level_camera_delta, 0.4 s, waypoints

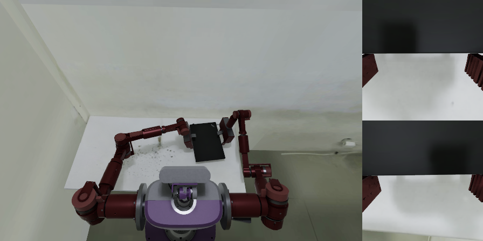R 323 1225 676, -11 99 -1, -12 0 99, 92. L 88 1225 644, 26 96 3, 12 0 -99, 92. Camera 1283, 1 83 56, 100 -1 0

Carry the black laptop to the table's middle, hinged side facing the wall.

R443500455500533501500 L450498520500532501500
